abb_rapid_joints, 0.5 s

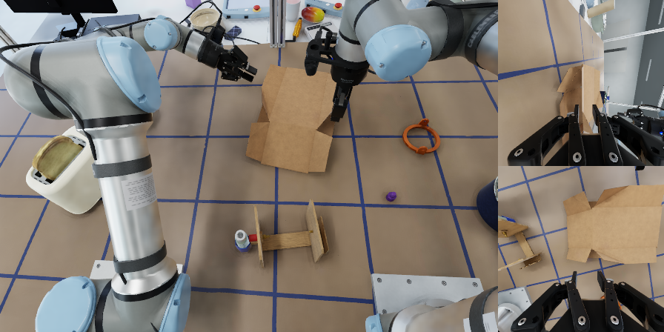R joints 100 -85 103 -109 -90 -66, 479 -152 216, -1 1 -100, 97 -24 -1, 47. L joints -84 -137 -68 -99 31 39, 704 83 133, -20 -88 -43, -10 -42 90, 32. Camera 1 -2 775, 49 10 -87, 6 -100 -8
T_ROB_R: MoveAbsJ [100.4,-85.3,103.2,-108.6,-89.6,-65.7], vmax, fine, tool0;
T_ROB_R: g_MoveTo 47.3;
T_ROB_L: MoveAbsJ [-84.1,-137.2,-68.4,-98.7,31.1,38.9], vmax, fine, tool0;
T_ROB_L: g_MoveTo 31.5;

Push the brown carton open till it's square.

T_ROB_R: MoveAbsJ [103.4,-84.2,105.6,-111.9,-89.8,-81.6], vmax, fine, tool0;
T_ROB_R: g_MoveTo 36.7;
T_ROB_L: MoveAbsJ [-84.2,-137.4,-68.1,-99.0,30.9,39.2], vmax, fine, tool0;
T_ROB_L: g_MoveTo 31.7;
